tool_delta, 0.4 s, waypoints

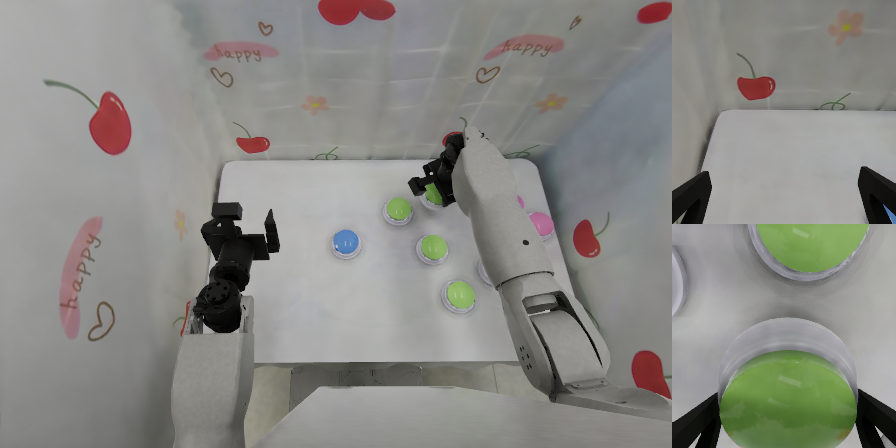R 275 813 447, -1 100 0, -36 0 93, 79. L -185 606 281, 0 39 92, 100 -1 1, 89. Base. Head 0 66. Camera 901, -1 92 40, 100 1 0

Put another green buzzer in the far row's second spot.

R499497500500500500481 L500500500500500500499 B500500500
